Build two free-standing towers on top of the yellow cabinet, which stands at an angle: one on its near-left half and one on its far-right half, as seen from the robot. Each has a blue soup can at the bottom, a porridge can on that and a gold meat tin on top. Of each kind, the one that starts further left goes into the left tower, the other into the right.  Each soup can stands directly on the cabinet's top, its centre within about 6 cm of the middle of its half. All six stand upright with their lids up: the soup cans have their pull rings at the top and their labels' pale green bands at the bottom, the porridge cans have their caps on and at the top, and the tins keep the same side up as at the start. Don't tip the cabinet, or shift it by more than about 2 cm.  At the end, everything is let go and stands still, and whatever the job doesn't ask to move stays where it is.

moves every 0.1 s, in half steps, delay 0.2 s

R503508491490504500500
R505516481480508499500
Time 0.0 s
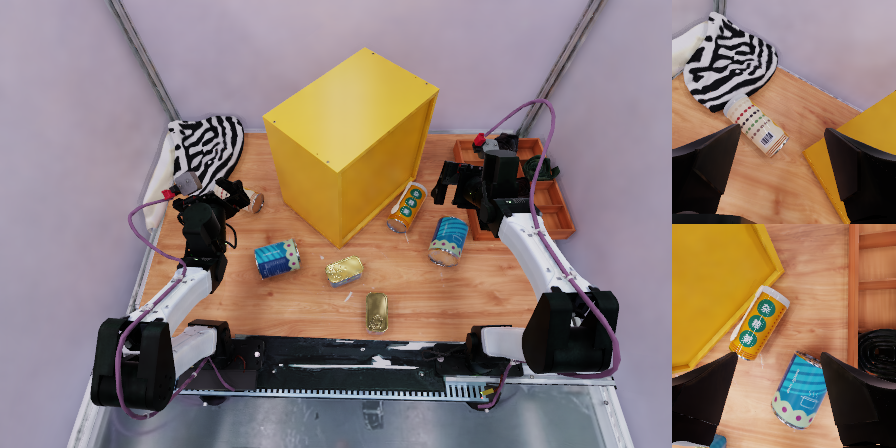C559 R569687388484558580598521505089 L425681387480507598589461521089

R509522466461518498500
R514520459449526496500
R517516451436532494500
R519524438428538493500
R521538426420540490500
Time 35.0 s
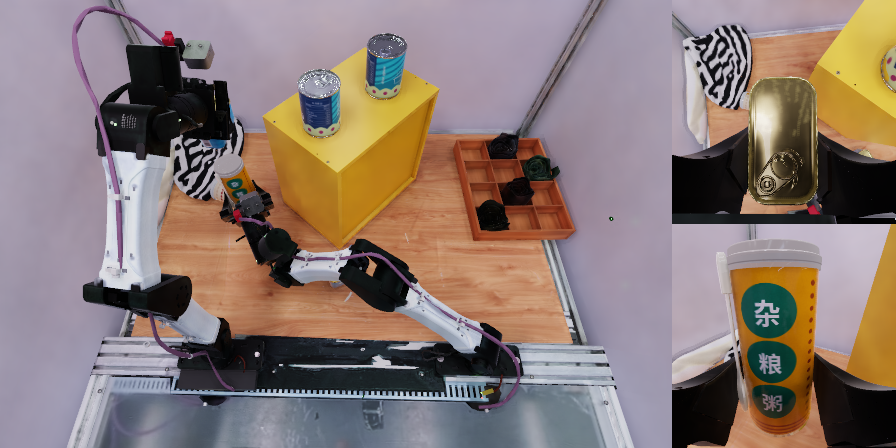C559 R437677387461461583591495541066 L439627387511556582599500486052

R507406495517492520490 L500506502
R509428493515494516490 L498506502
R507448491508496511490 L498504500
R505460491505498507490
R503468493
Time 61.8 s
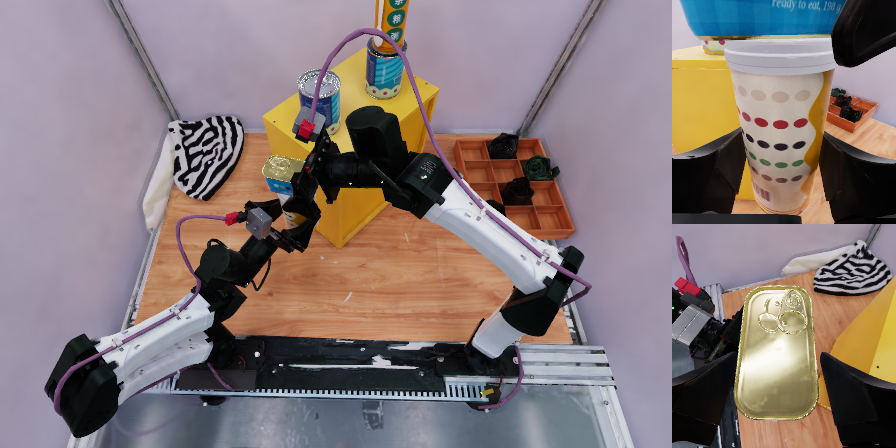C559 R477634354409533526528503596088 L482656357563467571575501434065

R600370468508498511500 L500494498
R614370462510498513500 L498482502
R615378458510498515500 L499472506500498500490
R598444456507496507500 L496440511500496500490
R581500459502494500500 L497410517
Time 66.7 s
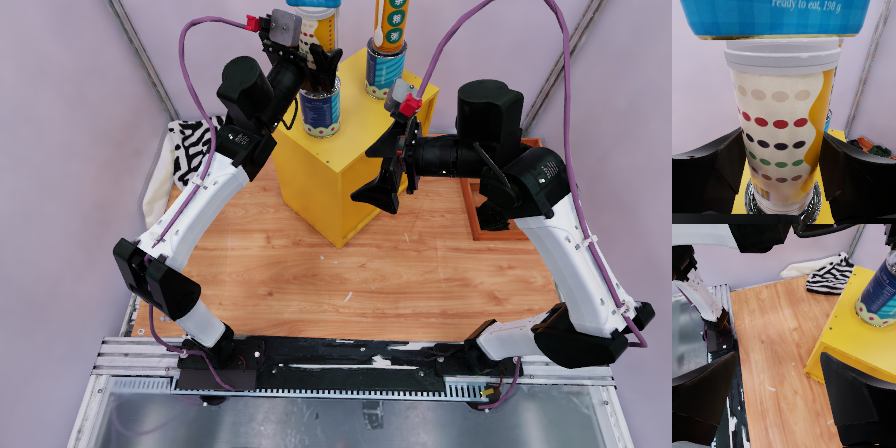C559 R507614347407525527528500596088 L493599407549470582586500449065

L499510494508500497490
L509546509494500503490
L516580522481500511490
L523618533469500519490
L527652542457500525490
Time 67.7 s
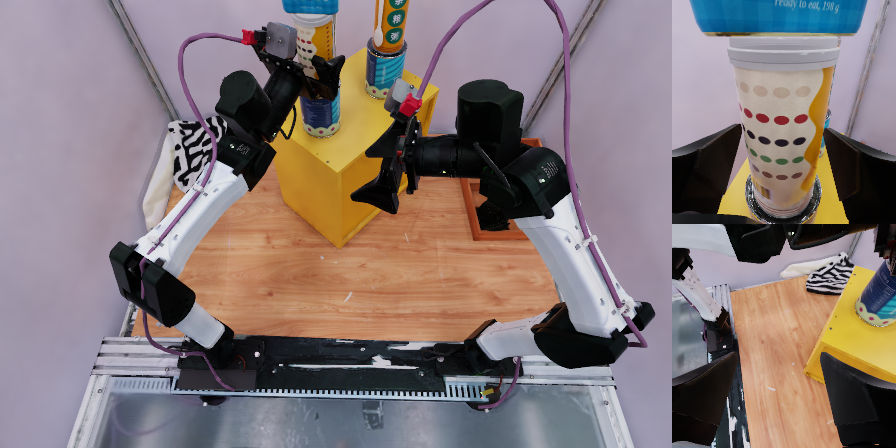C559 R507614347407525527528500596088 L492599406548465581586500449088

L508612511467500519500
L496596488471502519500
L487582472476502516500
L477574455478502514500
L473574443480502513500
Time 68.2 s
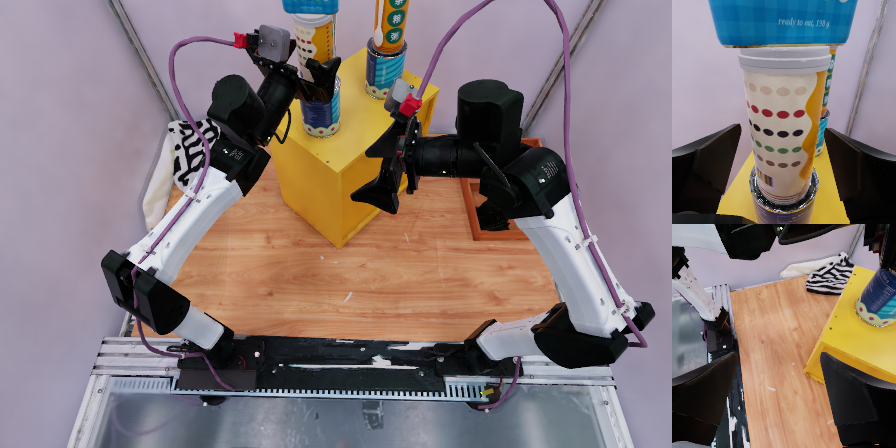C559 R507614347407525527528500596088 L489597401547462580586500450088

L470582440478502514500
L471586442476502514500
L487598470470502517500
L504612497465502522500
L531632542457502525500
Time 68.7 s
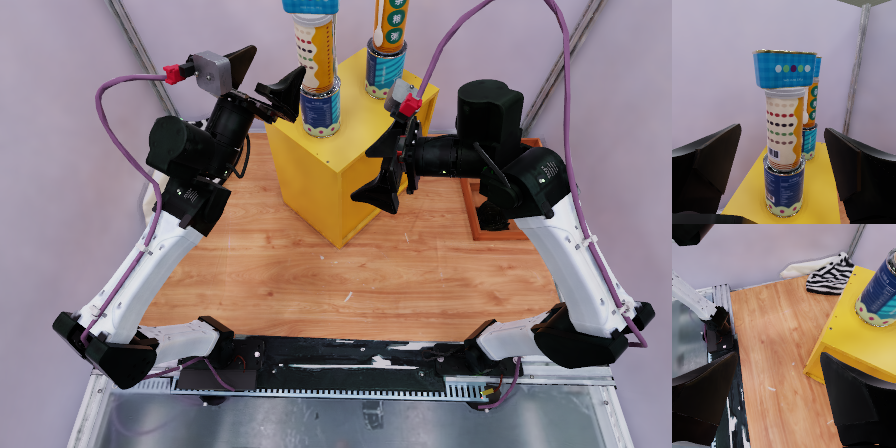C559 R507614347407525527528500596088 L474584376543447573586500450088

L550654575452502530500
L559662594448502532500
L559662596448502532500
L559654592448502530500
L556652588450502530500
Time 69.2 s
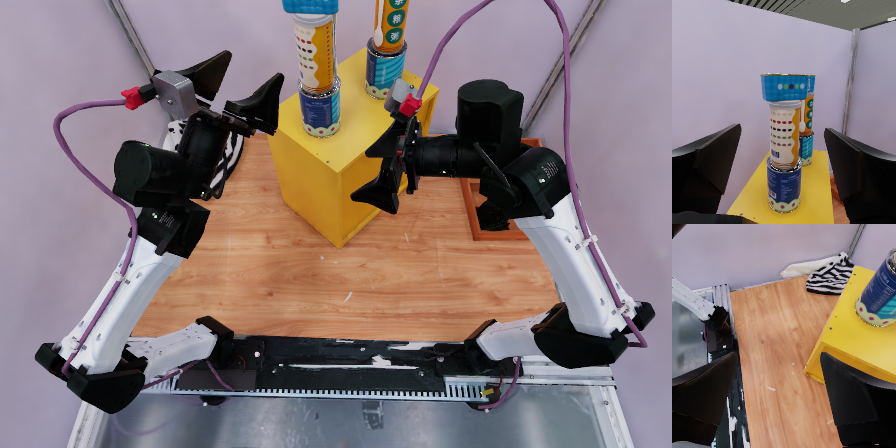C559 R507614347407525527528500596088 L469580367541442570586500450088

L553644583452502528500
L543626566457502525500
L526590538467500519500
L510552515480500513500
L505530503487500508500
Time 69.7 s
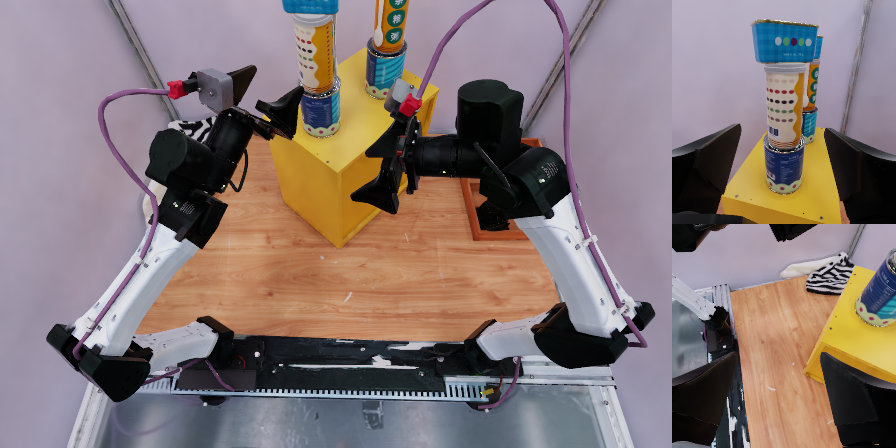C559 R507614347407525527528500596088 L475596378546459578586500450088

L500518500491500505500
L500512498494500503500
L497502496
L497494496
L497490494
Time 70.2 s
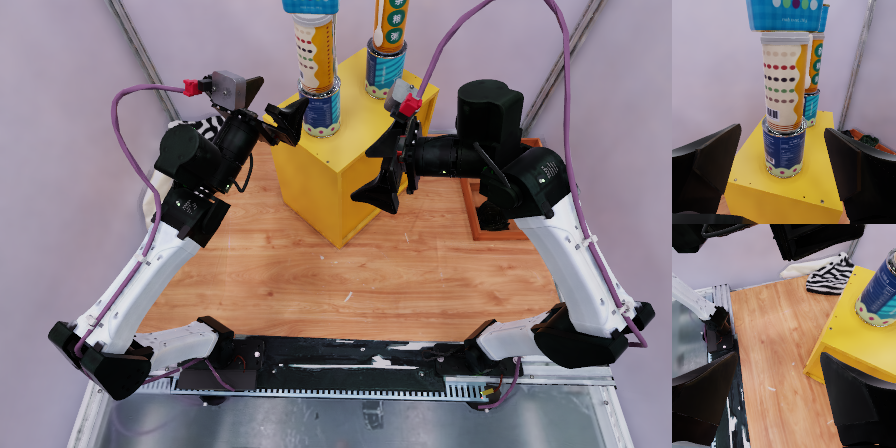C559 R507614347407525527528500596088 L476600379547465581586500449088

L497490496
L497490496
L498492498
L500492498
L500494500
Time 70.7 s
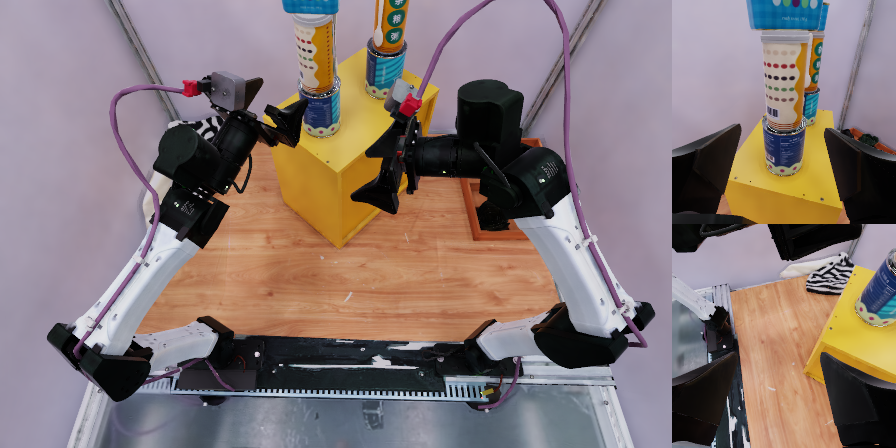C559 R507614347407525527528500596088 L476600379548466581586500449088

L500494500
L500494500
L500494500
L500494500
L500494500
L500496500
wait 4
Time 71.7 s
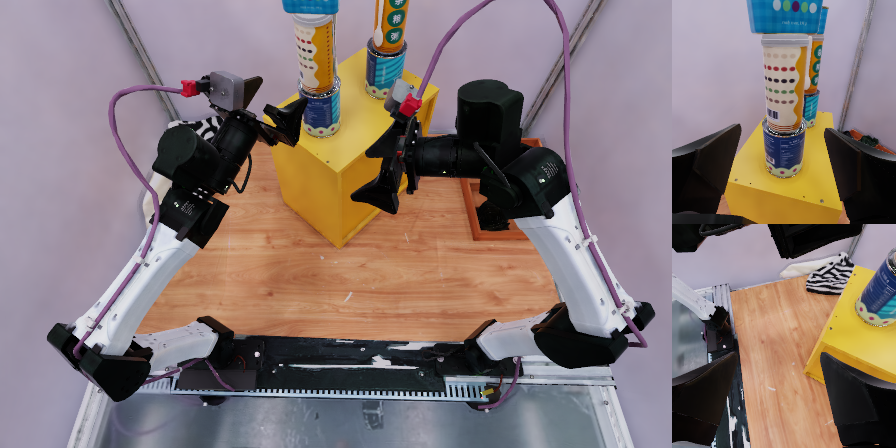C559 R507614347407525527528500596088 L476599379547465581586500449088

hold
hold
hold
hold
hold
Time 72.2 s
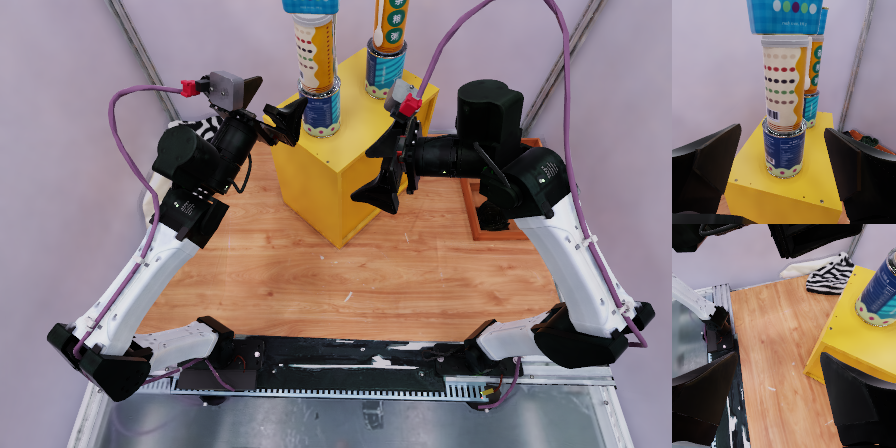C559 R507614347407525527528500596088 L476599379547464581586500449088

done
